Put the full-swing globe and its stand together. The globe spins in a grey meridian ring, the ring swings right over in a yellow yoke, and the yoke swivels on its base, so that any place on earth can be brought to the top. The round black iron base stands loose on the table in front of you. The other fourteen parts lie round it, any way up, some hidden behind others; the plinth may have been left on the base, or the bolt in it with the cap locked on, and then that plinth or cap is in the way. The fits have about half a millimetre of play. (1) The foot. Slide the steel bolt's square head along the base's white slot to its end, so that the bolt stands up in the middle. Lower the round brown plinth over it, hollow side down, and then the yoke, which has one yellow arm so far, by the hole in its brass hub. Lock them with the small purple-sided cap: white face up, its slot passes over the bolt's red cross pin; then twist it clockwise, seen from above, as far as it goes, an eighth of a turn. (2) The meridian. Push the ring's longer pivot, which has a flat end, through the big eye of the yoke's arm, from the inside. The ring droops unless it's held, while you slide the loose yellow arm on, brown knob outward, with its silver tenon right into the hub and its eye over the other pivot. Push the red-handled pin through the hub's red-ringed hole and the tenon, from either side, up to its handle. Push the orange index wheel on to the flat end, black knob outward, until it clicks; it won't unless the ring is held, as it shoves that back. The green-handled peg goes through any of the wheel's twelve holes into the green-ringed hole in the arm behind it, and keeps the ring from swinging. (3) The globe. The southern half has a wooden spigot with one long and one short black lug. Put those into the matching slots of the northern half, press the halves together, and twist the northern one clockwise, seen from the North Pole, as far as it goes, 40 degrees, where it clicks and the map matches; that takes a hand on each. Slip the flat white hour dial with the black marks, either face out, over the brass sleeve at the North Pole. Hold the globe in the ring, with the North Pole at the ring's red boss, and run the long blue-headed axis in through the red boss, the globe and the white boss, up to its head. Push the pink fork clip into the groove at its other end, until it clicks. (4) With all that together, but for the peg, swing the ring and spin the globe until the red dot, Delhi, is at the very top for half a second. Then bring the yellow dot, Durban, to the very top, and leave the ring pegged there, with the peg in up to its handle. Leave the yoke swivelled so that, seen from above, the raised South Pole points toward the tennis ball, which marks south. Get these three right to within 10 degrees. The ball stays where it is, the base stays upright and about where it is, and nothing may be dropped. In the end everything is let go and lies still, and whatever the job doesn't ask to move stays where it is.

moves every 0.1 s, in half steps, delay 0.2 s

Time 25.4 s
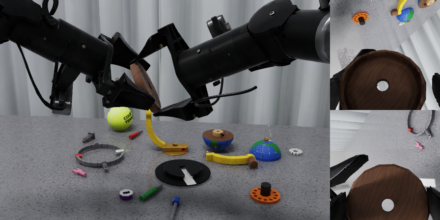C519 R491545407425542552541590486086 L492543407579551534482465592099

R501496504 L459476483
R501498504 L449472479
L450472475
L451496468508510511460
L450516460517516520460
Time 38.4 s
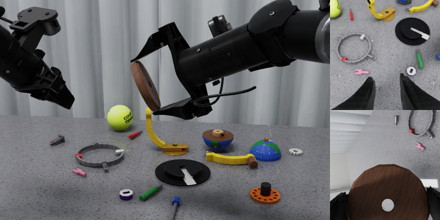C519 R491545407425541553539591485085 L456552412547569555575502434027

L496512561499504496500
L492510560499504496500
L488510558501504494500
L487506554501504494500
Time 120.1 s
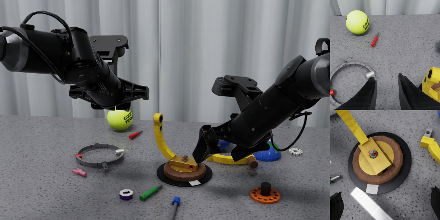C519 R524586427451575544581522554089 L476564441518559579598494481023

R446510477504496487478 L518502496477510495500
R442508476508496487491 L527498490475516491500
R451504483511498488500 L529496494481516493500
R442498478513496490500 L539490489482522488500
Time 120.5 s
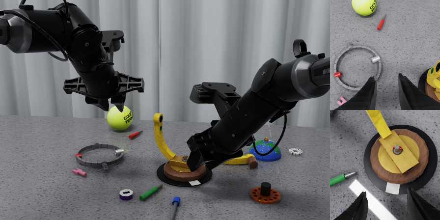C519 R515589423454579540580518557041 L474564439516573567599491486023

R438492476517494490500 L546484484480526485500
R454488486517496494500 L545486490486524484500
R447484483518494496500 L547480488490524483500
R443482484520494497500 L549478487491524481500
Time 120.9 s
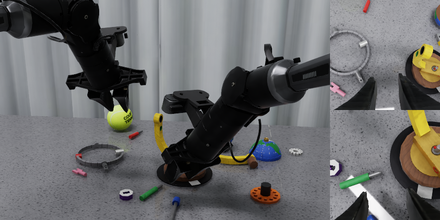C519 R505591418457581540579513560041 L477562434525582552596485478023

R446482487522494499500 L547476491493522481500
R448484489522492499500 L538482501498516484500
R453486494520492501500 L530490510502508486500
R458486500518494502500 L524496515504502487500
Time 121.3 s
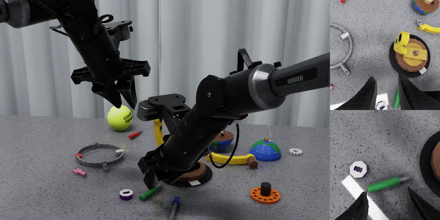C519 R496591413457580541577508564041 L481559430534584542592479468023

R464488503518496502500 L523496517505500489500
R473490508516496500500 L523496517505500489500
R478494513516496502500 L523496517505500489500
R480496515514496502500 L520492515507500489500
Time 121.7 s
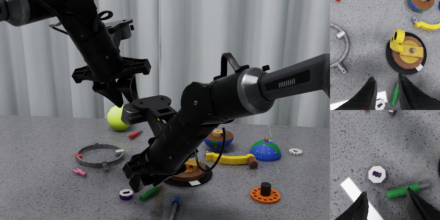C519 R490591411456579543575506566041 L482559430535585540592478467023

R478494517514496502500 L516490514507500491500
R478496515514496502500 L512492511505500493500
R476492515516496502500 L505496505
R476490517516496502500
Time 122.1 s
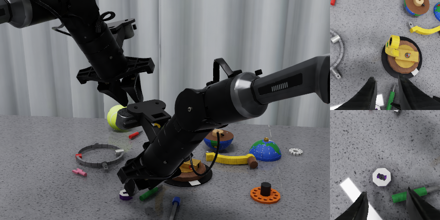C519 R488593411456579543575506566041 L484559431538583541591475466023

R480486517516496502500
R484482516517496504500
R488478516517496504500
R488476516515496504500
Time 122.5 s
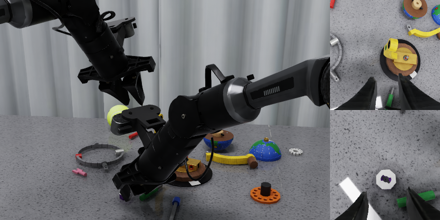C519 R486595411456579543575505566041 L484559432539582542590474466023

R490480514514496502500
R490480514514496502500
R491482511512496502500
R495486507508498501500
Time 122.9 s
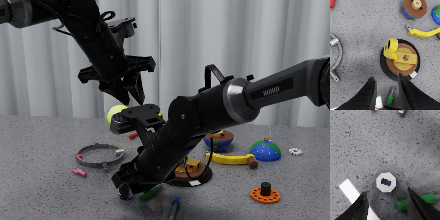C519 R485595412455577545574504567041 L484559432539582542590474466023

R499492504
R498494502
R498494502
R498494500
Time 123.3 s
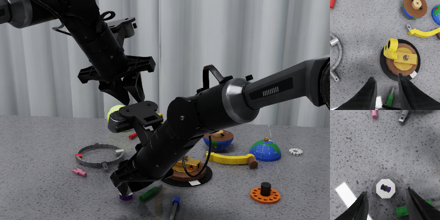C519 R485594413455576547573501568041 L484559432539582542590474466023

hold
hold
hold
R495506505
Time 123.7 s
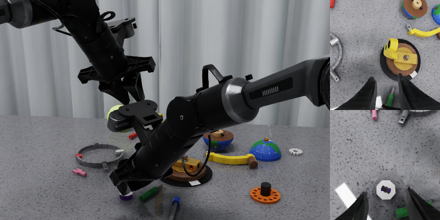C519 R484593413455575547573502568041 L484559432539582542590474466023

R491514509
R489518512
R489524512
R491524509
R491520509
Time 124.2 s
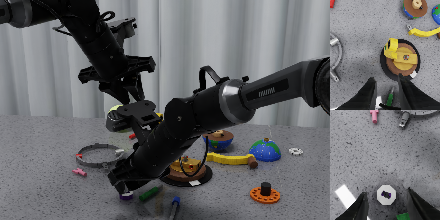C519 R483594414454575548573502568041 L484559432539582542590474466023

R491518509
R491518509
R493516507
R496512503
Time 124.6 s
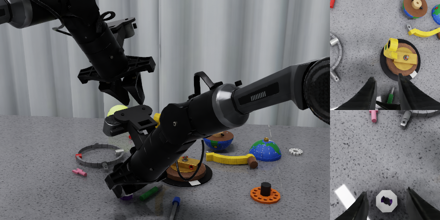C519 R482596416454575548573502568041 L484559432539582542590474466023

R498508500
R500506500
R500506500
R500506500
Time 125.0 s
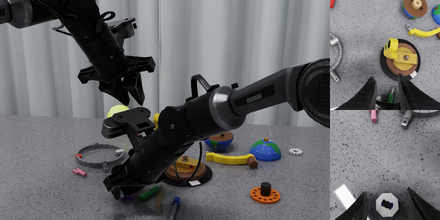C519 R481597416454575548573502568041 L484559432539582542590474466023

R500506500500500500493
R500504500500500500493
hold
R502504500
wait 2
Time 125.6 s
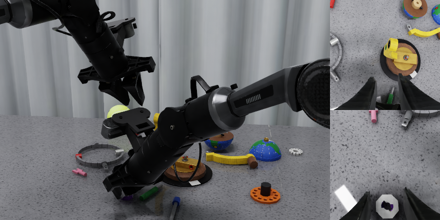C519 R481598417454575548573502568034 L484559432539582542590474466023

R502502498500500500486
R502502498500500500486
R502502500498500500494
hold
hold
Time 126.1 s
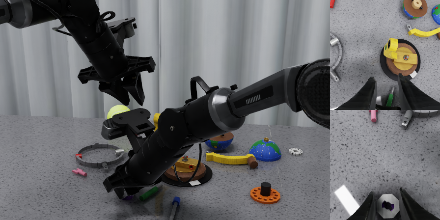C519 R481598417454575548573501568024 L484559432539582542590474466023

hold
R500502498500500500477
R500502498500500500477
R500500498500500500478
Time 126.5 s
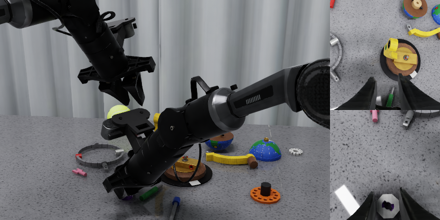C519 R481598417454575548573502568024 L484559432539582542590474466023

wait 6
R507492493
R513482488
R518474483
R520464481
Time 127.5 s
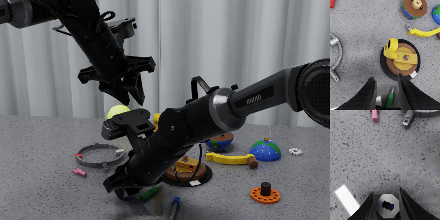C519 R481598416454575548573502568023 L484559432539582542590474466023

R520458483 L503502506502514498500
R522460485500500498490 L506504511503528495500
R529466488 L504506516507536495500
R535468491499500496490 L506512517507538493500
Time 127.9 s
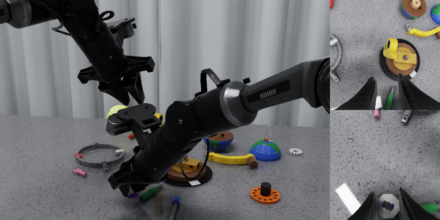C519 R484594413454575547573502569023 L484559432542581541589473463023

R550466493499498494490 L504528512503536494500
R559464492499496494490 L501540504499536494500
R567470505497490490490 L498546498497530494500
R569478519492486487490 L499544494495524493500
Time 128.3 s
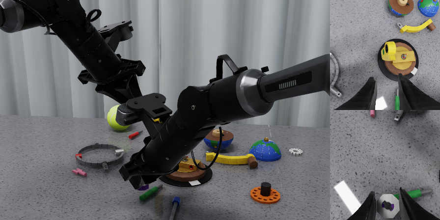C519 R490589411455576547572500569023 L483561435551579534579473445023

R561484534488478487490 L499538492495520491500
R550482544489474491490 L499536490495518491500
R541484549490468497490 L503522490495512491500
R535488548490464503490 L509510491495506493500
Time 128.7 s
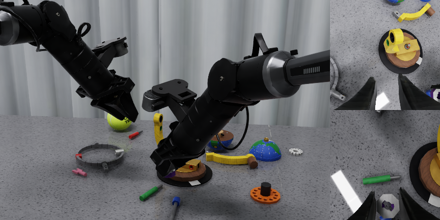C519 R501584415457580541567498575023 L481568435557578526570471435023

R522492556493464507490 L513502492495502493500
R506494558497470510490 L513500490493502493500
R495496551497476510490 L513500488493502493500
R492498542495480511490 L513500488493502493500
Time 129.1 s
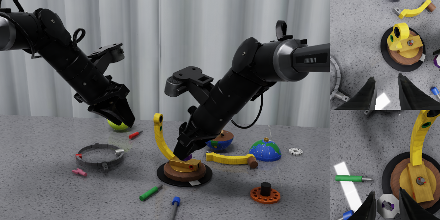C519 R508582426451581532553498585023 L479571436558577525568471432023

R490498530495484511490 L511500488493502495500
R490496516495488511490 L507502491496502499500
R489496508495490511490 L503502494
R489494506495490511490 L501502494
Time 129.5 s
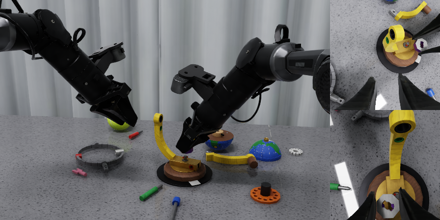C519 R509583436447579530546497589023 L481570435560576524567468433023

R489492506495490511490 L501500496
R488492498493492511490
R487494494493492511490
R486498490493494511490
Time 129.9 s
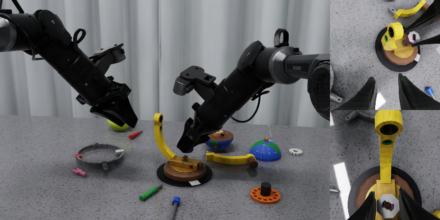C519 R510585439446579529543496590023 L481571434560576523567468433023

R487500492493494511490
R489500491493494511490
R489498491493496511490
R488494489493496511490
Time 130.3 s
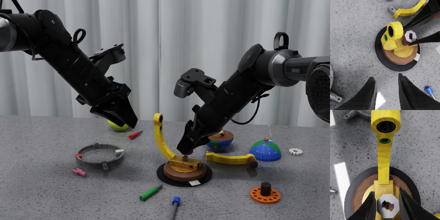C519 R510586440445578528541496591023 L481571434560577523566468433023

R488490489493496511490
R488490487493496511490
R488488487493498511490
R486488488493498509490
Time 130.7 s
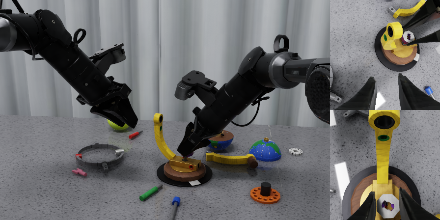C519 R510587441444578528541497591023 L481571434560577523566468433023

R488490487493498507490
R492492489495496505490
R495494495
R498496498
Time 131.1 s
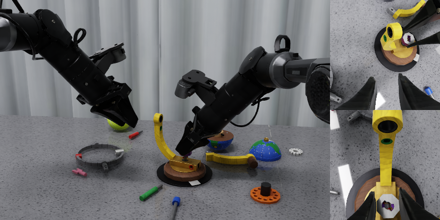C519 R509587440442577526540499592023 L481570434560576523566468433023

hold
hold
hold
R502506502501500504490
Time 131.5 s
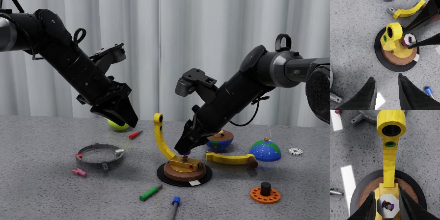C519 R508586439441577525540501592023 L481570434560576523566468433023

R505510503503500508490
R504512501503500506490
R503508504
R501502504
hold
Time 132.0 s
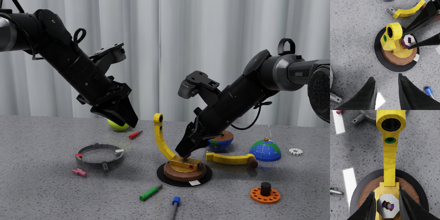C519 R508587439438575524539502592023 L481570434560576523566468433023

hold
hold
hold
hold
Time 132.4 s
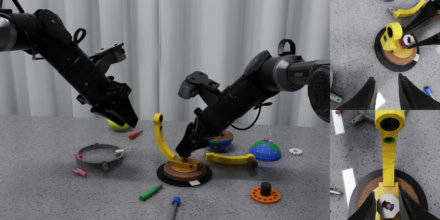C519 R509587439438575525539502592023 L481570434560576523566468433023

hold
hold
hold
R500502500
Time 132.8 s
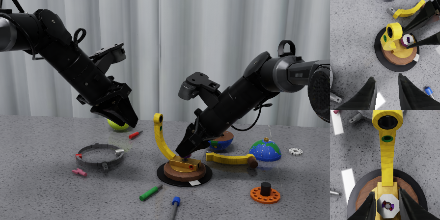C519 R509588440438575526540502592023 L481570434560576523566468433023

R500506500
R500510500
R500510500
R500512500
R498512500
R498510500
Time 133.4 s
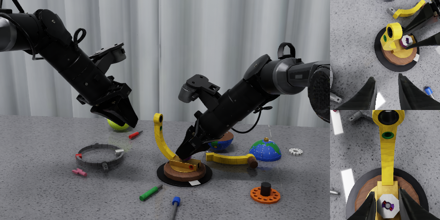C519 R509589440438574526540501592023 L481570434560576523566468433023

R498506500
R498504500
R500504500
R500504500
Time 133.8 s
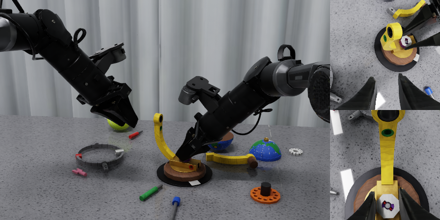C519 R509590440438574526540501592023 L481570434560576523566468433023

R498504500
R498506500
R498504500
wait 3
R500502500500510500490
R500502502500518500490
R505502503500528502490
R505502503500530500490
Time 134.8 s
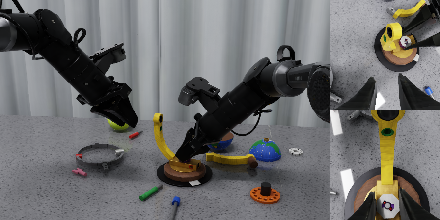C519 R509590440439574527542501591023 L481570434560576523566468433023

R506502503500532500490
R506502503500532500490
R506502503500530498490
R506502503502530498490
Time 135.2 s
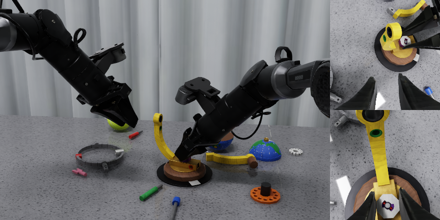C519 R509590440443574536556503583023 L481570434560576523566468433023

R506502503502530498490
R506502503504530497490
R506502503501528496490
R506502503503526495490
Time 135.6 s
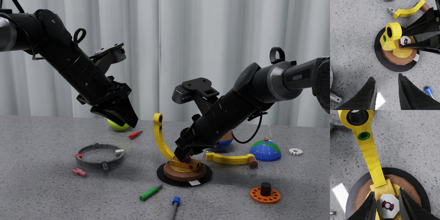C519 R509590440449574545569504572023 L481570434560576523566468433023

R506502503503524495490
R507502505503522495490
R506502503503520495490
R506502503505520495490
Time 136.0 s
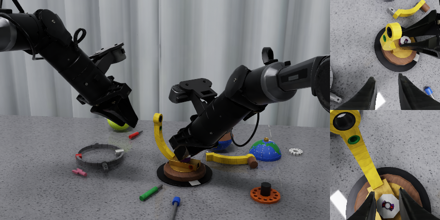C519 R509590440456574551579504561023 L481570434560576523566468433023

R506500503505518495490
R507500505505516495490
R505500505505514495490
R505500503507514495490
